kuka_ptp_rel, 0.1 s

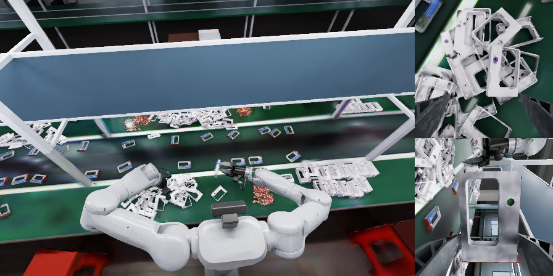R joints -47 -34 14 -92 -40 -26 -28, 440 -30 229, 38 93 0, 0 0 100, 64. L joints -41 -29 74 -103 -64 26 -31, 376 301 134, 13 -23 -96, -87 -50 0, 82. Camera -124 74 1224, 62 -4 -78, -9 -100 -2

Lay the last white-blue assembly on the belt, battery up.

R: GRIP(49.2)
L: PTP_REL {A1 0.48, A2 -0.41, A3 -0.40, A4 0.30, A5 -0.82, A6 0.47, A7 -0.09}
L: GRIP(82.6)
